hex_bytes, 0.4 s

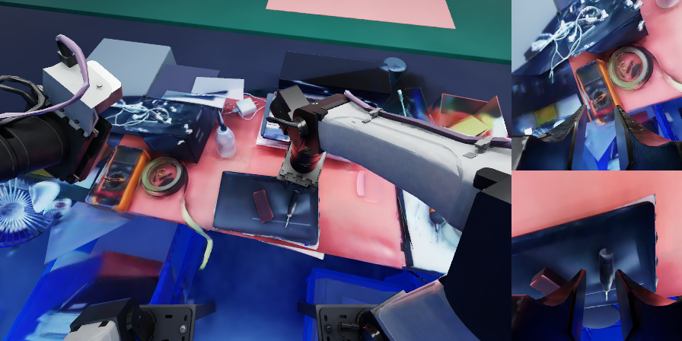R 93 505 228, 9 98 18, 93 -1 -38, 31. L -257 301 213, 15 64 75, 75 42 -51, 30. Camera 558, 0 88 47, 100 0 0

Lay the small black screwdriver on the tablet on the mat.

961A455BE80480780DA018008008008077FF801AA5
